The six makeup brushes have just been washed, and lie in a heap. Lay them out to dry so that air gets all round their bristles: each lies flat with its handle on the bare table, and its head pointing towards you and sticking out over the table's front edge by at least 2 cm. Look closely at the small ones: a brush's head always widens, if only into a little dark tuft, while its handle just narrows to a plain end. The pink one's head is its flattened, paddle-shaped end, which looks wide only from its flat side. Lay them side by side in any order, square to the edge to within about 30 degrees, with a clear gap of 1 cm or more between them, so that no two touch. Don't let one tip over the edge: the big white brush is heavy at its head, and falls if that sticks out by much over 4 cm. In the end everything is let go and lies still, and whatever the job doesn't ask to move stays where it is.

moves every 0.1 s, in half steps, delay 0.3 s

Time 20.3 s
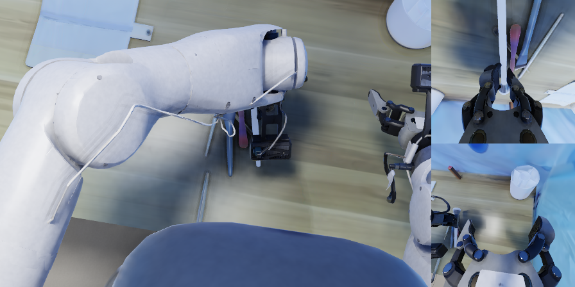C581 R577706306499557582600502500121e566702183 L517747306499600499400499494010e465631278

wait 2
L495498495500490500491
L493498489500482500491
L485500476498462500491
L478500464498446502491
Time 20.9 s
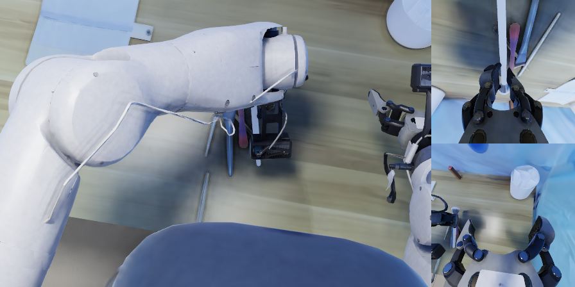C581 R577706306499557582600502500121e566702183 L517746306499600499400499493010e464630279

L472502449496434502491e461494513
L469502443496426500491e467486510
L461500448498422502491
L456498451497422504491
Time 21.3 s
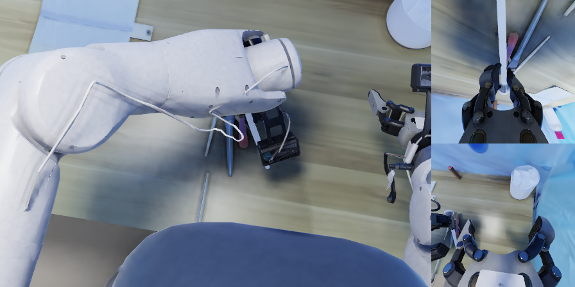C581 R577706306499557582600502500121e566702183 L513746302499600499407498462010e458631281

L461498448494426503491
L464498450496426502491
L464498450496426502491e436520506
L465500448494426501491e428530503
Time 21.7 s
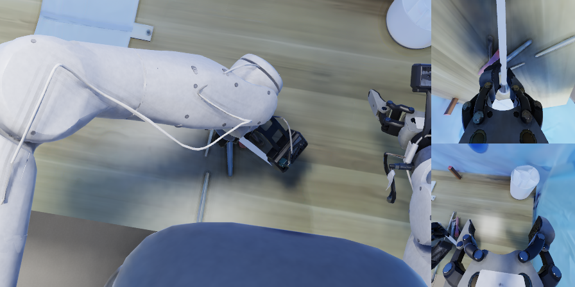C581 R577706306499557582600502500121e566702183 L507746292499600496442496418010e450629283

L467502444492424499491
L465500444494424499491
L465500444494424499491
L465500444494426499491
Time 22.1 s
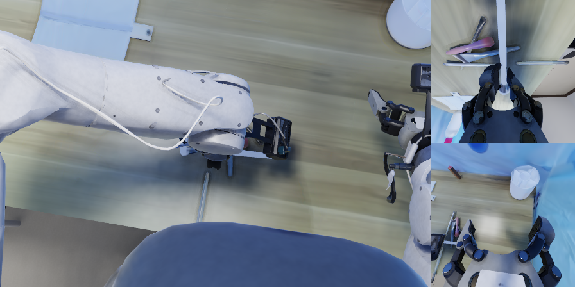C581 R577706306499557582600502500121e566702183 L501745285500600495487495401010e440631284

L467500446496426497491e416552476
L467500444496426497491e409562467
L466502440493424495491
L469502441493424495491
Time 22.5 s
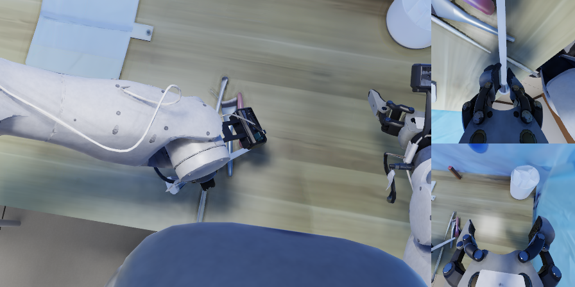C581 R577706306499557582600502500121e566702183 L493745275505600494549493413010e424637282

L469504443494428497491
L471506445496432497491
L471520463498452500491
L471532477500462502491
